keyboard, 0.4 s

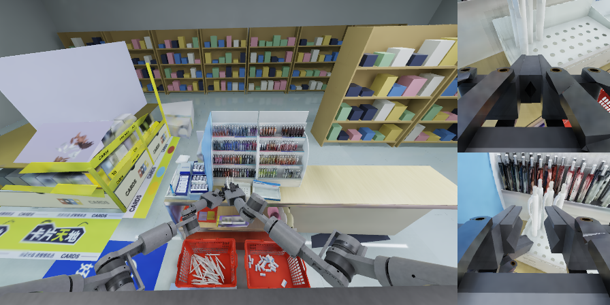R -17 753 609, -23 48 85, 97 1 25, 25. L -41 835 618, 47 55 69, 83 0 -56, 0. Base. Camera 886, -1 63 78, 100 2 0

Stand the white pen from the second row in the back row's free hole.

R> a3 f18 w16 z2 L> d1
